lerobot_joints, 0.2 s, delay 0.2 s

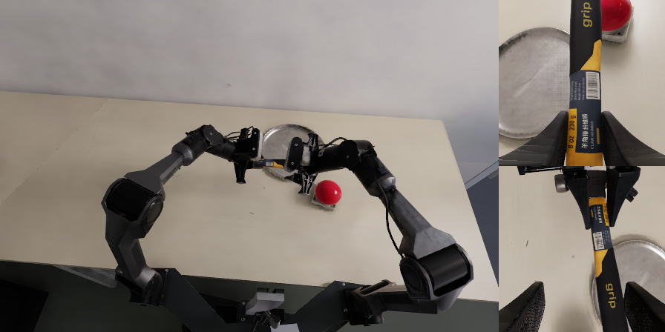R joints 19 86 -74 24 55 -70, 308 -74 254, 28 50 -82, 96 -12 25, 61. L joints -23 106 -76 -51 47 102, 359 16 182, 18 -68 -72, -97 0 -24, 25. Camera -112 27 959, 50 2 -86, 8 -100 2
{"right_j1.pos": 18.6, "right_j2.pos": 86.5, "right_j3.pos": -73.9, "right_j4.pos": 23.6, "right_j5.pos": 55.5, "right_j6.pos": -70.1, "right_grip.pos": 61, "left_j1.pos": -22.8, "left_j2.pos": 106.4, "left_j3.pos": -75.6, "left_j4.pos": -50.8, "left_j5.pos": 47.4, "left_j6.pos": 102.5, "left_grip.pos": 25}

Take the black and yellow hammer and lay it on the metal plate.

{"right_j1.pos": 13.7, "right_j2.pos": 70.4, "right_j3.pos": -58.8, "right_j4.pos": 22.1, "right_j5.pos": 50.6, "right_j6.pos": -61.8, "right_grip.pos": 62, "left_j1.pos": -30.0, "left_j2.pos": 116.5, "left_j3.pos": -91.2, "left_j4.pos": -43.9, "left_j5.pos": 46.7, "left_j6.pos": 85.0, "left_grip.pos": 0}
